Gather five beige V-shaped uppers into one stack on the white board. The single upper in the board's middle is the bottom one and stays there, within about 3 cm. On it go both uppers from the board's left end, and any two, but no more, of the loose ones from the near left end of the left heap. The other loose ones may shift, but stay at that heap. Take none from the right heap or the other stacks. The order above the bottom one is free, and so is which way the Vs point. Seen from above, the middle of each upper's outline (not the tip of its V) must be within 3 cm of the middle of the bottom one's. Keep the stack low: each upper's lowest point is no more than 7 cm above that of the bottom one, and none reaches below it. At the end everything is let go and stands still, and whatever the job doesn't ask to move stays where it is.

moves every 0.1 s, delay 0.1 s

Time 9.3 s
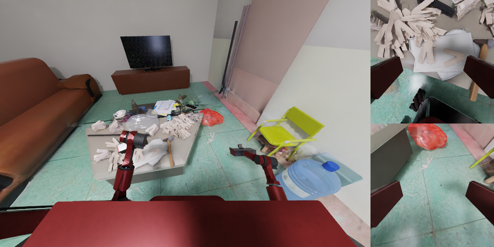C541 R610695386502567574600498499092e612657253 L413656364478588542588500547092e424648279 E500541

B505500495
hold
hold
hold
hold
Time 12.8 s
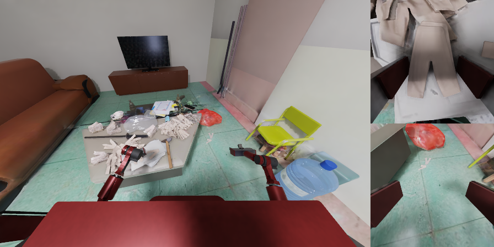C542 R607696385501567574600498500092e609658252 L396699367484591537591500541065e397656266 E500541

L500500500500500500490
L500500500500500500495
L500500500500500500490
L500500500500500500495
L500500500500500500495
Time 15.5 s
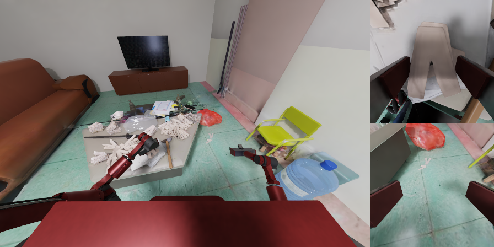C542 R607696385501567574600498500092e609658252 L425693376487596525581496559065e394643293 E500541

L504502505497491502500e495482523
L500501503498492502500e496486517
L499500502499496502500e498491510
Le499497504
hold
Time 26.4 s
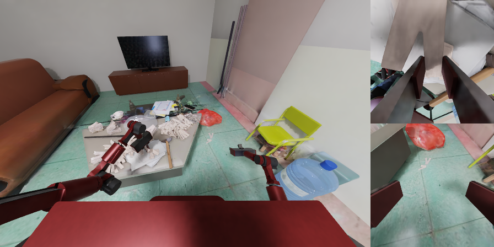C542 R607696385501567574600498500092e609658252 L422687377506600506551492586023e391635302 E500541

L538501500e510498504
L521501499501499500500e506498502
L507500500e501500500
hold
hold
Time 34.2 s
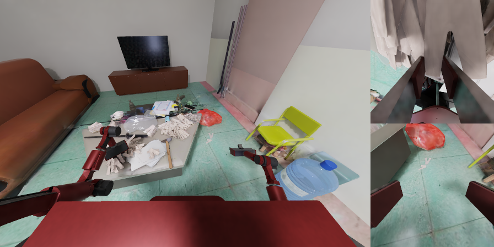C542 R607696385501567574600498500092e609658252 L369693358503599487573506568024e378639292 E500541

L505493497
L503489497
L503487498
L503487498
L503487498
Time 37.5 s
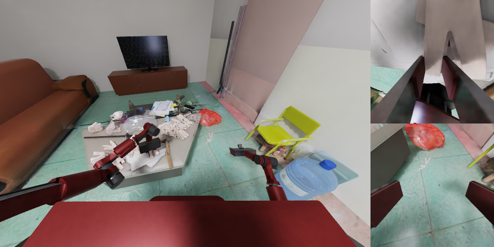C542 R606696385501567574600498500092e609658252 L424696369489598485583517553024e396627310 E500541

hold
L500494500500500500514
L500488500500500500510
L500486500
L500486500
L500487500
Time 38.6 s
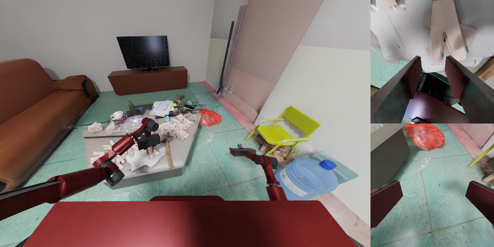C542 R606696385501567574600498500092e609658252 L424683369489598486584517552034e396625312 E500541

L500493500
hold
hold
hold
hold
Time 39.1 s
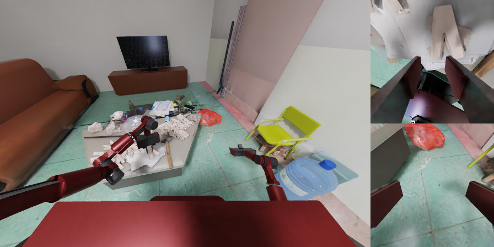C542 R606696385501567574600498500092e609658252 L424681369489598486584516552034e395624313 E500541

hold
hold
hold
hold
hold
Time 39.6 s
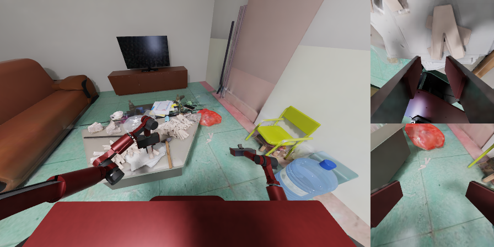C542 R606696385501567574600498500092e609658252 L424681369489598486584516552034e395624313 E500541

hold
hold
hold
hold
hold
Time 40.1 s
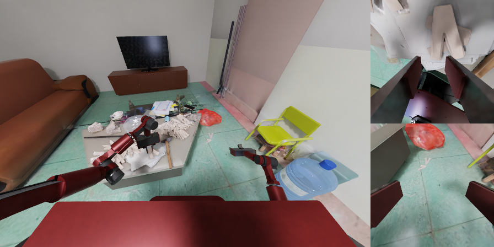C542 R606696385501567574600498500092e609658252 L424681369489598486584516552034e395624313 E500541

done
